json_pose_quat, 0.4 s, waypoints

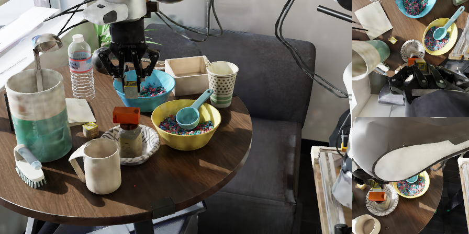R 598 174 191, -3 4 -100, -100 -6 3, 29. Camera 361 1142 730, 12 -84 -53, -99 -14 0
{"arm": {"position": [0.598, 0.174, 0.191], "rotation": [0.002, -0.728, 0.685, 0.025], "gripper": 0.029}}

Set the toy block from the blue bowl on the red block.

{"arm": {"position": [0.605, 0.189, 0.189], "rotation": [0.001, -0.721, 0.693, 0.003], "gripper": 0.000}}
